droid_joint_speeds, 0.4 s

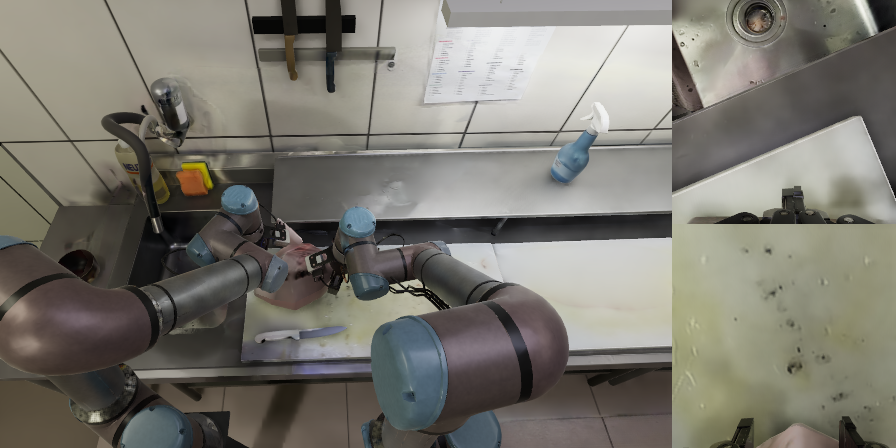R joints 100 -83 129 -140 -82 -62, 405 -51 247, 5 17 -98, -96 29 0, 61. L joints 57 -80 123 -133 -90 82, 458 166 247, 0 0 -100, 91 -41 0, 0. Camera -94 -32 1242, 57 -2 -82, -3 -100 0

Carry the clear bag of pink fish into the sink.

[0.01, 0.03, -0.01, -0.03, 0.00, 0.01, 0.30, -0.01, 0.02, 0.01, -0.03, 0.00, -0.01, 0.99]
